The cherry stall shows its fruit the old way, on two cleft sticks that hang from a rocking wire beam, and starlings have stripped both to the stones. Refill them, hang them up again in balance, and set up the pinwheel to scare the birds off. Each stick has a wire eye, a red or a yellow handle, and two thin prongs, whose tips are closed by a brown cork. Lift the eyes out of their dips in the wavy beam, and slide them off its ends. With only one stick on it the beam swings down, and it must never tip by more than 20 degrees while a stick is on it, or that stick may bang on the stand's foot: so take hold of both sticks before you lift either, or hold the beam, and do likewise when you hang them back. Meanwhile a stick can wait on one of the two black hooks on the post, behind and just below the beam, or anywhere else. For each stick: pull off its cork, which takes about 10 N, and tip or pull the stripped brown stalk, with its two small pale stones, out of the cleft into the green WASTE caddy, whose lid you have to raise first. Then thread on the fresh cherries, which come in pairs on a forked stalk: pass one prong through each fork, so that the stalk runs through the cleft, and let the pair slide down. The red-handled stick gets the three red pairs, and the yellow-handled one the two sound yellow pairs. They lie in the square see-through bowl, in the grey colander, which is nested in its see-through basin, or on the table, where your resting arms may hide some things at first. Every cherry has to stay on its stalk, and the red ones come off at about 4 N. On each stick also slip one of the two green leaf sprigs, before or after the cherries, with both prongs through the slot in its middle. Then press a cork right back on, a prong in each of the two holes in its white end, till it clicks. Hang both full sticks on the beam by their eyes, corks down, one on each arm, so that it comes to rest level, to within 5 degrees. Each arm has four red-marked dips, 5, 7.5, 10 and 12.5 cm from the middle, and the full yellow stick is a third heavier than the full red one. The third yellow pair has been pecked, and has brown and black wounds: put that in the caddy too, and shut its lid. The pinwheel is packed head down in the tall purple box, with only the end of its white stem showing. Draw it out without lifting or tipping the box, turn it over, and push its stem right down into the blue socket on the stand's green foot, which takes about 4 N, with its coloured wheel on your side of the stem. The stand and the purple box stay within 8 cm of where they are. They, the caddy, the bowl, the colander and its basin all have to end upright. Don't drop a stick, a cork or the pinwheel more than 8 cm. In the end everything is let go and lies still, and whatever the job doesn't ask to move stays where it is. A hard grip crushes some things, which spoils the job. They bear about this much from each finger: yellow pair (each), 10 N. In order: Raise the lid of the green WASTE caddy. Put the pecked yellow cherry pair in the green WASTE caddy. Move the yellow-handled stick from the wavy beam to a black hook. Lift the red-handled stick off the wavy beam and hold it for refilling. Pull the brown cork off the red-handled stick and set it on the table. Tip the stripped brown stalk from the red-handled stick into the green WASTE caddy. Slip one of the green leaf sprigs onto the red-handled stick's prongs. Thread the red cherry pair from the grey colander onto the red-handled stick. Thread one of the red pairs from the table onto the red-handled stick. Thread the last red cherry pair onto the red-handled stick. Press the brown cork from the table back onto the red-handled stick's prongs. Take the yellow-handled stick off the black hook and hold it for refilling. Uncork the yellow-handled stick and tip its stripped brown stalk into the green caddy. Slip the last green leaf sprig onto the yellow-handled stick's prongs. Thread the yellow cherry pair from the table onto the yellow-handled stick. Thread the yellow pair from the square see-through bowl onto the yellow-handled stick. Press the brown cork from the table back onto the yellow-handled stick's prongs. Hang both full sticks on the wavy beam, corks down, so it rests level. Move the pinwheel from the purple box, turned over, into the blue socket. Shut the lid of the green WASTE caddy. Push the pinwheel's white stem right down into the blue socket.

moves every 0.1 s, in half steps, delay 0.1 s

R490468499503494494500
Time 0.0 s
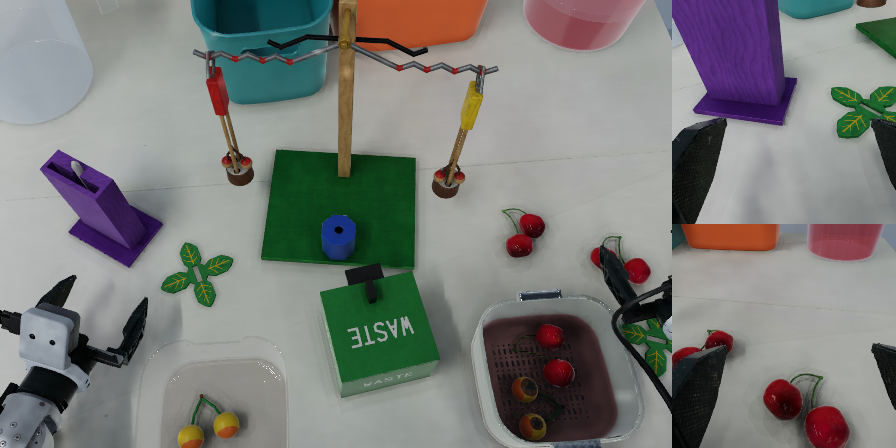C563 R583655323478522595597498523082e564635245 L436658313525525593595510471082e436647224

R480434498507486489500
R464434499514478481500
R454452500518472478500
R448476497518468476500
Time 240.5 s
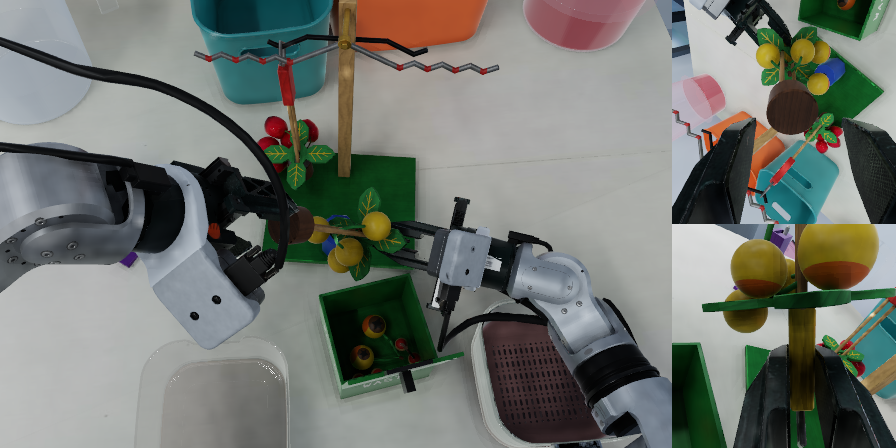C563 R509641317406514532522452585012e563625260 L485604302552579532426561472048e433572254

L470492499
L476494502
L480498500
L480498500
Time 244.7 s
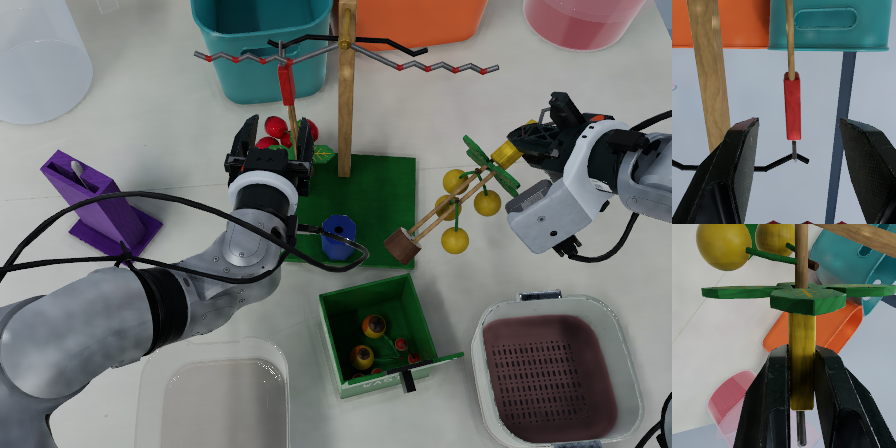C563 R546620335464567565430434529012e565602264 L484629348507518598400498507045e452595276

R511492511526502460490 L502490500
R509492511526504460490 L502490500
R507490513528504460490 L504490500
R507488513530504461490 L504490500
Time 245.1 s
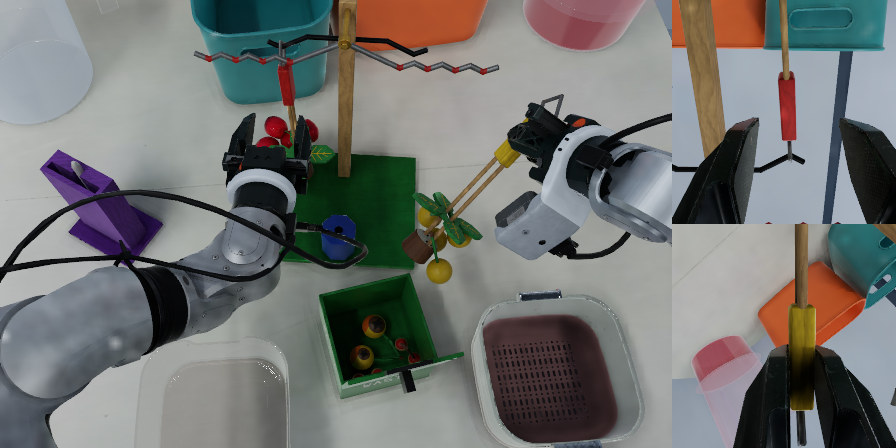C563 R546619336479564574416450520012e567602261 L484629348506518598400498507045e452595276

R507486513530504461490 L504490500
R505486511530504461490e505514494 L502494500
R503486506530504461490e505514494
R504482504530504461490
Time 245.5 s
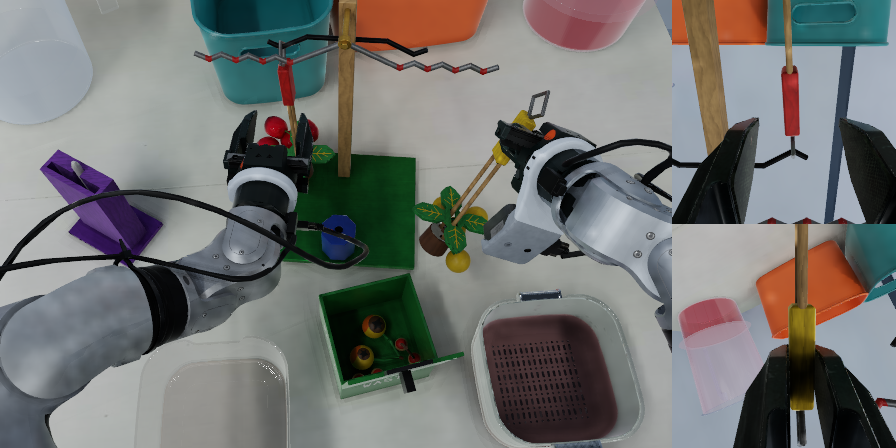C563 R544618337493555584405471511012e568603260 L484628348507517598400497508045e452594276

R504476504532504461490
R507480509532506461490
R509484511530506459490
R510486523523506470490
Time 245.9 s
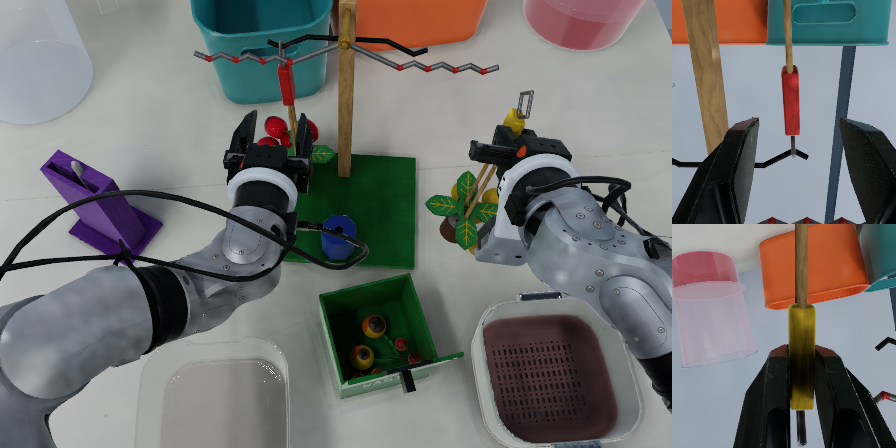C563 R543616337503542591401490508012e568605260 L484628348507517598400497508045e452594276

R511488531514504481490
R513490533509504491490
R517492530507506493490
R516494526505506494490
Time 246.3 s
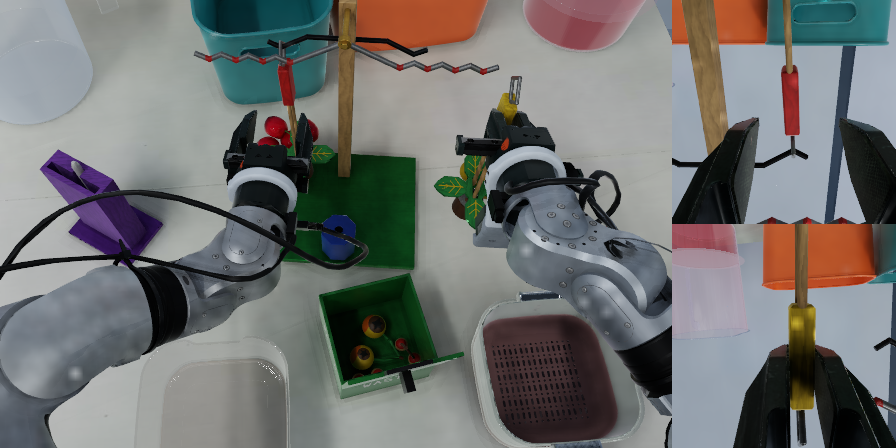C563 R542615341505536593400498506012e566606263 L484628348507517598400497508045e452594276

R514492523505506494490
R514490521507506495490
R512492519507504495490
R512490517506504497490
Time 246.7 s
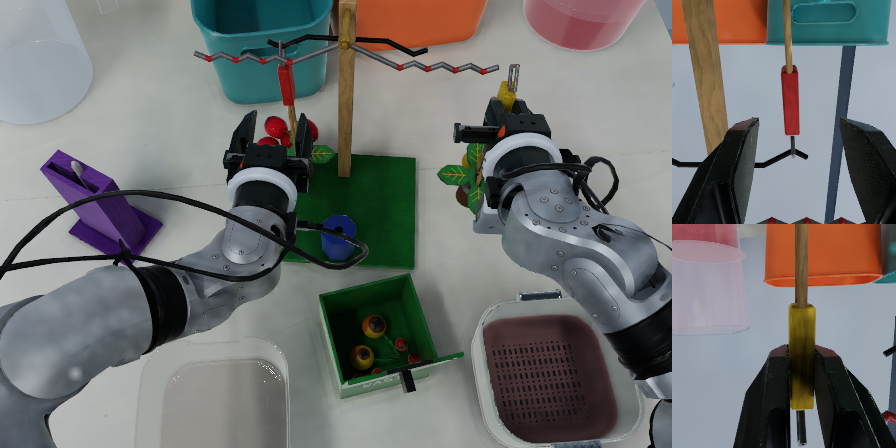C563 R543614345506535594400501507012e565607265 L484628348507517598400497508045e452594276

R513490513504504498490
R511492507
R510492505
R510492503
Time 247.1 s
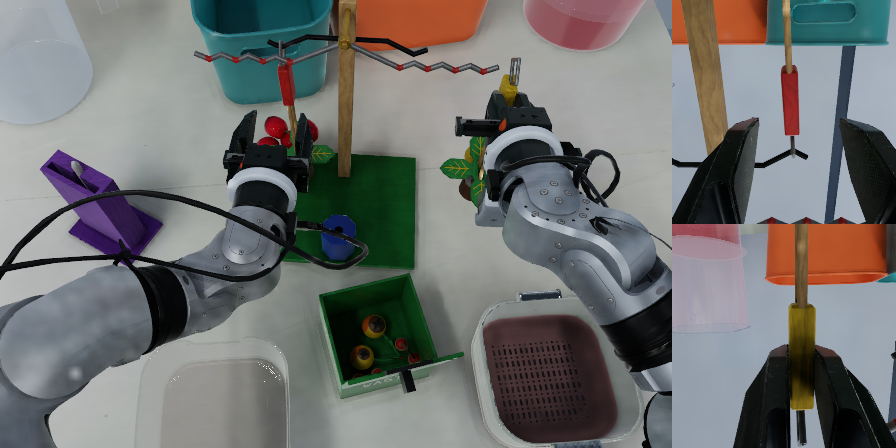C563 R543614346507535594400501507012e564607266 L484628348507517598400497508045e452594276

R510492503
R510492503
R508492503
R506494503
R504496502
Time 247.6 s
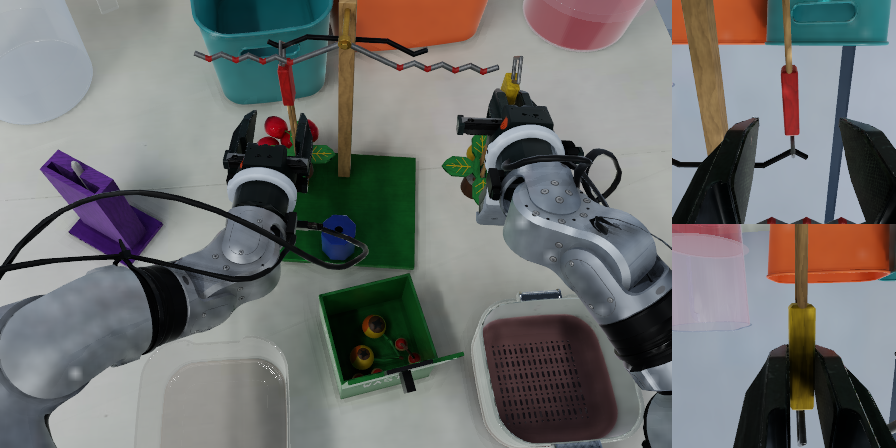C563 R544614346508534594400501508012e564607266 L484628348507517598400497508045e452594276

R502496500
hold
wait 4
L504498524
L506496549
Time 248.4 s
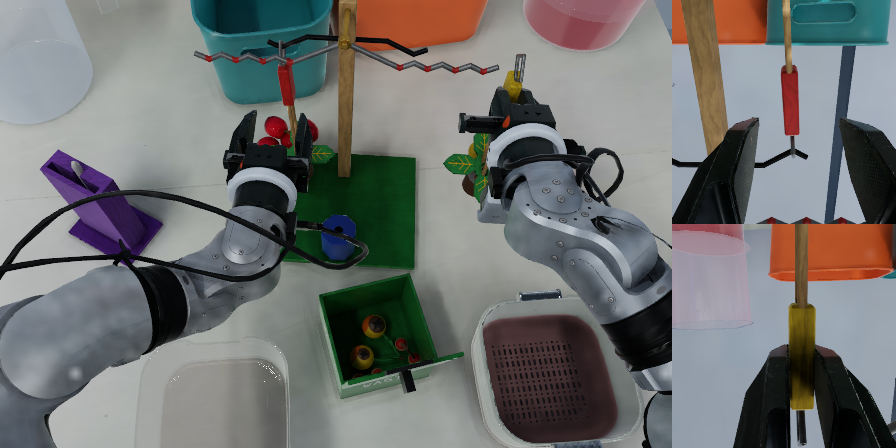C563 R544613346508533594400501508012e564607266 L485627349508516598400497508045e453595277

L505500559
L499502554
L497502550
L495502550
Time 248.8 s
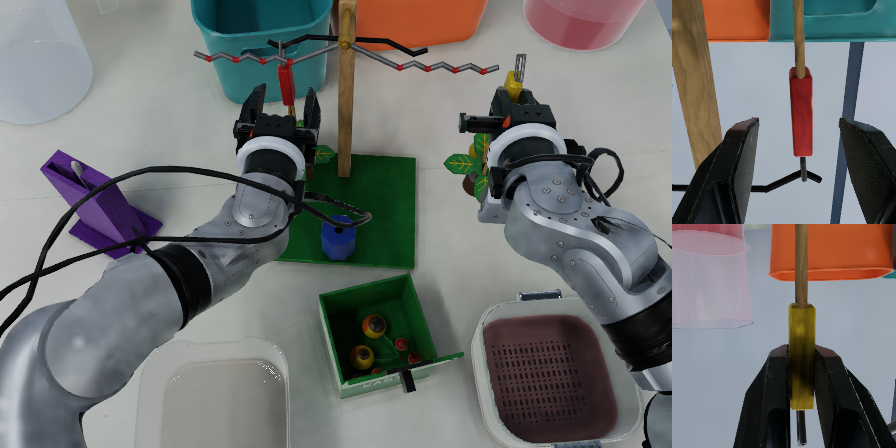C563 R544613346508533594400501508012e564607266 L486627358508516598400496509045e458599278

L495502534498498498460
L490500517500496498460
L489500505500496500468
L498506502498498500488
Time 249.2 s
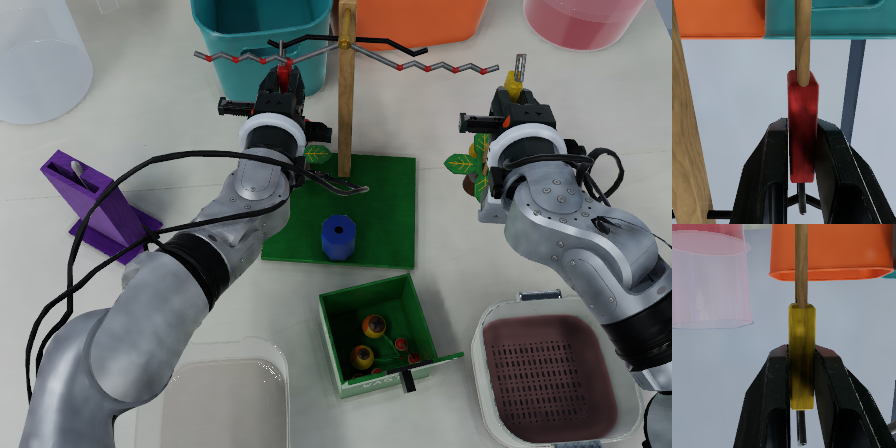C563 R544613346508533594400501508012e564607266 L486626362507515599400497507012e462603278

L500508500498500500489
L500508500498500500489
L502508498498502500489
L496496500
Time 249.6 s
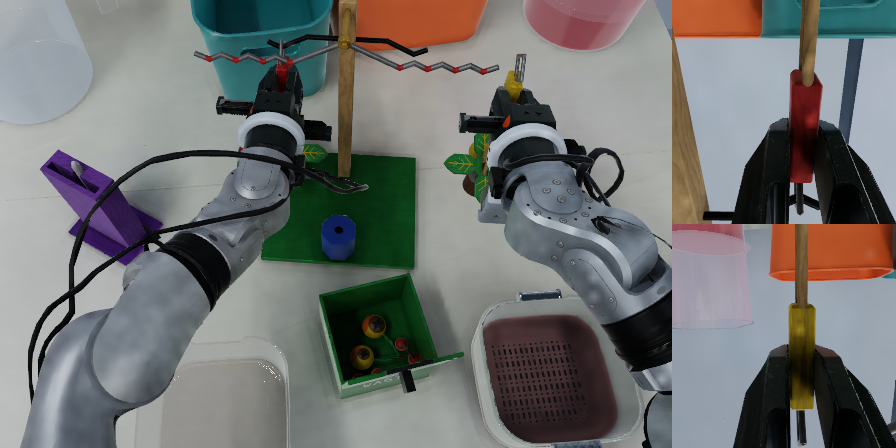C563 R544613346508533594400501508012e564607266 L486626363507515599400497507011e461603278

L492484499
L480480500
L470476503
L463480505
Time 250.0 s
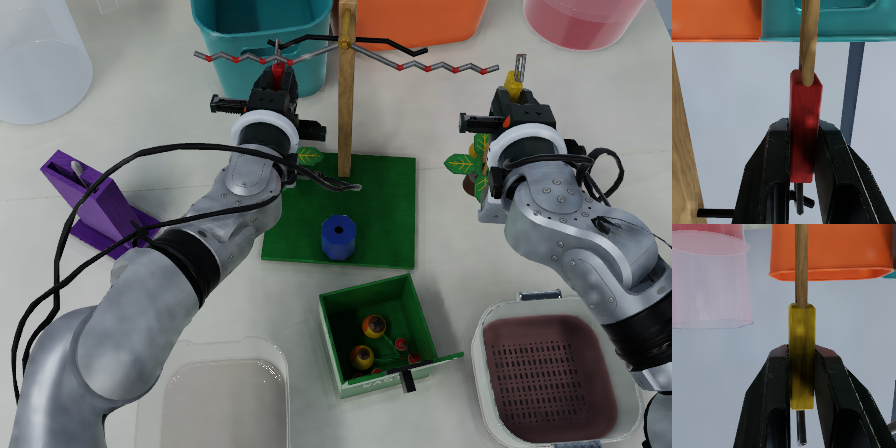C563 R544613346508533594400501508012e564607266 L483625362509518598400498509012e458600278

L459486504
L446488501
L438486496
L431486490
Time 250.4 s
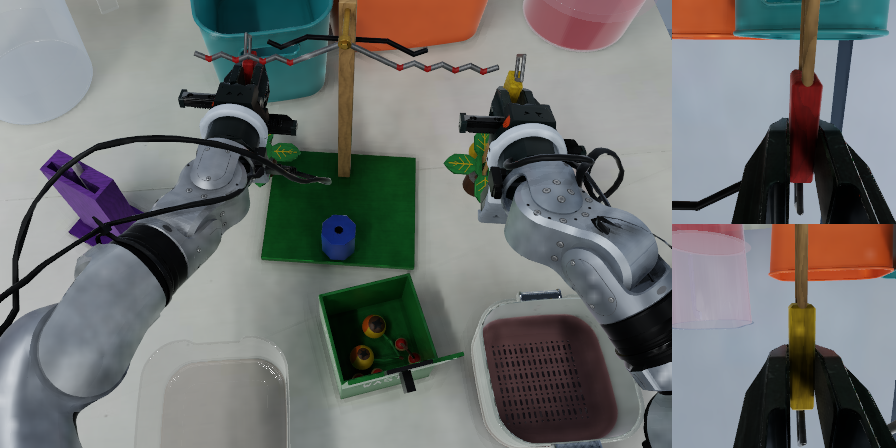C563 R544613346508533594400501508012e564607266 L473625362507518598400498507012e453598277

L439484486
L463482489
L479474484
L486470479
